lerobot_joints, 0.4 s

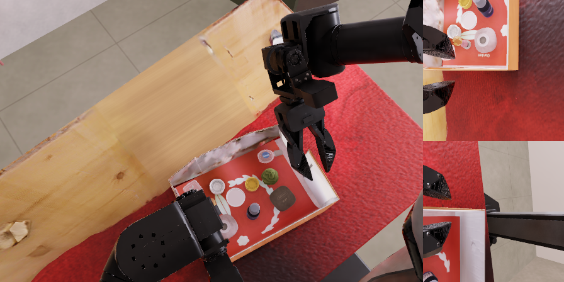R joints -66 -24 108 -45 -35 -64 100, 273 -151 104, -75 12 -65, 16 99 1, 35. L joints -35 47 -57 -117 -56 -39 -82, 343 125 105, 22 -3 -98, 15 99 0, 34. Camera 167 202 970, 31 -23 -92, -59 -81 0
{"right_j1.pos": -66.1, "right_j2.pos": -23.5, "right_j3.pos": 108.3, "right_j4.pos": -45.5, "right_j5.pos": -34.9, "right_j6.pos": -63.7, "right_j7.pos": 99.6, "right_grip.pos": 38, "left_j1.pos": -34.8, "left_j2.pos": 46.7, "left_j3.pos": -57.3, "left_j4.pos": -116.5, "left_j5.pos": -56.4, "left_j6.pos": -39.2, "left_j7.pos": -81.6, "left_grip.pos": 37}

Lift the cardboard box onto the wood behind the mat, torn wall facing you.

{"right_j1.pos": -65.8, "right_j2.pos": -20.9, "right_j3.pos": 112.3, "right_j4.pos": -40.8, "right_j5.pos": -37.8, "right_j6.pos": -66.7, "right_j7.pos": 99.0, "right_grip.pos": 14, "left_j1.pos": -34.8, "left_j2.pos": 45.7, "left_j3.pos": -57.9, "left_j4.pos": -114.6, "left_j5.pos": -56.9, "left_j6.pos": -39.7, "left_j7.pos": -80.9, "left_grip.pos": 14}
